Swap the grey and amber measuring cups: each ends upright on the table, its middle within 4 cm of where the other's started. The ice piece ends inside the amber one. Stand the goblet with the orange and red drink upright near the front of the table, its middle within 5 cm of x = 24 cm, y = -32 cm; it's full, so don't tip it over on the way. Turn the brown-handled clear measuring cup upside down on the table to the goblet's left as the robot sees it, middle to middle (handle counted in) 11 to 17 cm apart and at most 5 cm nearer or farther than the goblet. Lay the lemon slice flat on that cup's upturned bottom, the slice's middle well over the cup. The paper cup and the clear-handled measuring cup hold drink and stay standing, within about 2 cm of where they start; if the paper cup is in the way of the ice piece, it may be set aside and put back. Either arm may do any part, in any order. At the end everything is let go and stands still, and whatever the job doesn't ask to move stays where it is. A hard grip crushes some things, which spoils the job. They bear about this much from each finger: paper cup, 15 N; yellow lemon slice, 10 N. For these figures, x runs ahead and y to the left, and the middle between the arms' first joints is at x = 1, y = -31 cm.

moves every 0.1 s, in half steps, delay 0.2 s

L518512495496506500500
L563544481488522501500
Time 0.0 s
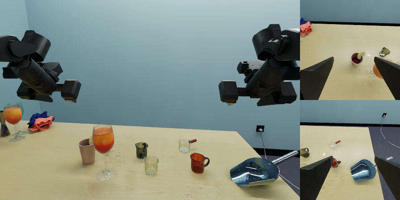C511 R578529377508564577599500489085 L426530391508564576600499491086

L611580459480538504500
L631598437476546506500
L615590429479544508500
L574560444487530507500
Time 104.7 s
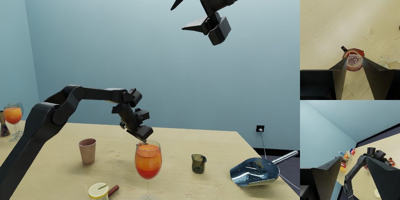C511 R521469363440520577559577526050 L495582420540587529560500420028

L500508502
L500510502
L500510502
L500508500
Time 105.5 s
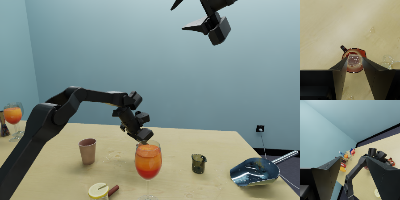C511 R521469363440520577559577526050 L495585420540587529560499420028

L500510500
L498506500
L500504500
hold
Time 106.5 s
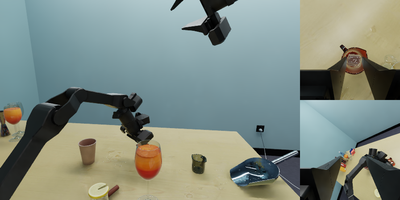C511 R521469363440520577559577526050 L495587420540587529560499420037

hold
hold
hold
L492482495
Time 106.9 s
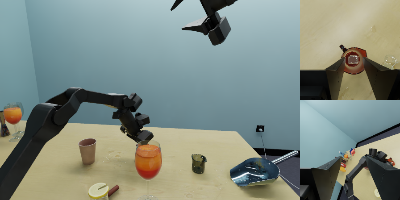C511 R521469363440520577559577526050 L495587420540587529560499420037

L483468485
L487474489
L494490496
hold
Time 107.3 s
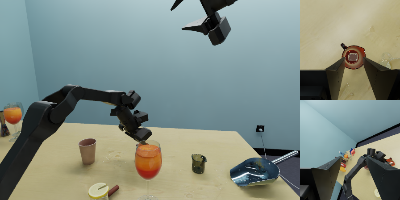C511 R521469363440520577559577526050 L493583419540587529560499420037

hold
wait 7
L481480489500498500540
L464464479500496500540
L447446468500492500535
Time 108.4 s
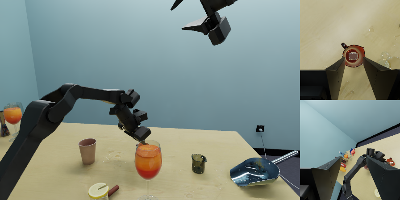C511 R521469363440520577559577526050 L493582418540587529560499420044

L439438463500490500514
L435436459500490500500
L435434461500490500500
L435434461500492500500
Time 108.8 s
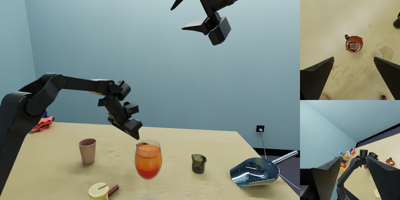C511 R521469363440520577559577526050 L482571412538587531564499423085

L437436459500492500500
L443444464500492500500
L451450470500492500500
L474472482
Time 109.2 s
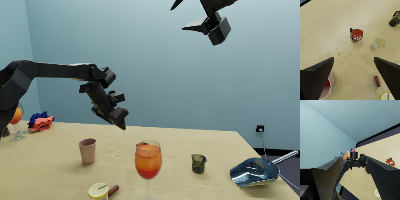C511 R521469363440520577559577526050 L470558404536587534569500427085

L494488494
hold
hold
hold
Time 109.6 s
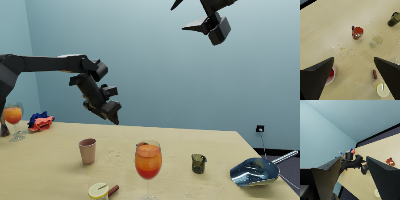C511 R521469363440520577559577526050 L465552401535587535570500429085

hold
hold
hold
hold
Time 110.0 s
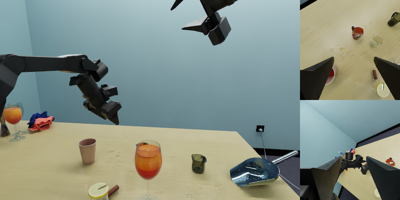C511 R521469363440520577559577526050 L465552401535587535570500429085

hold
hold
hold
hold
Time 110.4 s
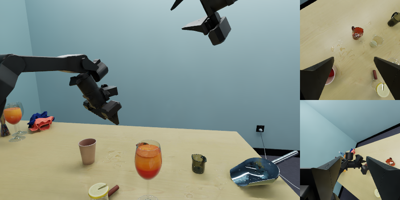C511 R521469363440520577559577526050 L465552401535587535570500429085

hold
hold
hold
hold
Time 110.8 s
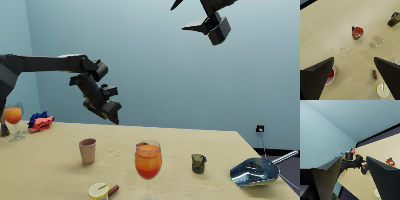C511 R521469363440520577559577526050 L465552401535587535570500429085

done
